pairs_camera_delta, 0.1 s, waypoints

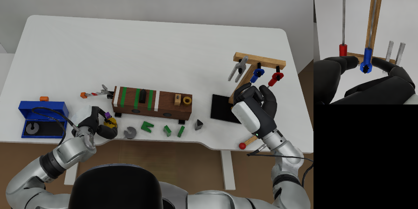R 294 -52 749, 31 -84 44, -95 -24 20, 24, tips -11 92 190, -11 131 193, -17 98 120, -37 101 116, -58 102 120. L -166 63 880, 41 14 90, -54 -76 37, 45, tips -6 73 201, -4 133 205, 5 92 125, 26 97 121, 46 100 126. Camera 868, 5 -45 -89

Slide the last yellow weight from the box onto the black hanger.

R: position x=+0 y=+0 z=+0 rotation rx=-0.1 ry=+0.0 rz=+0.0 grip=+4 thumb thumb_x=+0 thumb_y=+1 thumb_z=+0 | L: position x=-1 y=+1 z=+5 rotation rx=+0.4 ry=-0.6 rz=-0.8 grip=-11 thumb thumb_x=+0 thumb_y=+0 thumb_z=+0 index index_x=+0 index_y=+0 index_z=+0
